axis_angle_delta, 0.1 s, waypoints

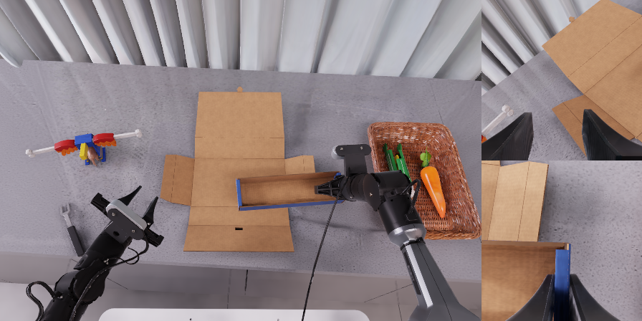R 342 -245 118, 42 9 -90, 11 -99 -5, 8. L 285 199 179, 90 -30 -31, -42 -78 -46, 36. Camera -3 -10 854, 49 0 -87, 1 -100 0

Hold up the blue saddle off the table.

right position: 5.2 5.6 -0.1; rotation: -0.27 -0.84 -0.47 3.8; gripper: 0.0
left position: 5.2 6.6 -0.3; rotation: -0.42 0.63 0.65 22.9; gripper: 3.7
